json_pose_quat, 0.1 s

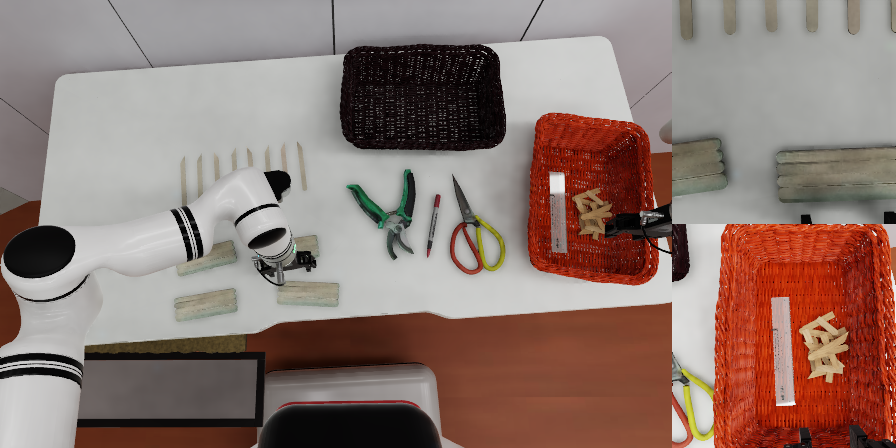R 313 -446 160, 9 -1 -100, -15 -99 0, 35. L 311 89 22, 0 0 -100, 10 -100 0, 61. Camera 146 -5 853, 28 1 -96, -5 -100 -2
{"right": {"position": [0.313, -0.446, 0.160], "rotation": [0.002, 0.996, -0.075, 0.045], "gripper": 0.035}, "left": {"position": [0.311, 0.089, 0.022], "rotation": [0.001, 0.999, 0.048, -0.002], "gripper": 0.061}}

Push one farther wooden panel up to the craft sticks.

{"right": {"position": [0.314, -0.446, 0.160], "gripper": 0.034}, "left": {"position": [0.316, 0.088, 0.014], "rotation": [0.002, 0.999, 0.047, -0.002], "gripper": 0.062}}
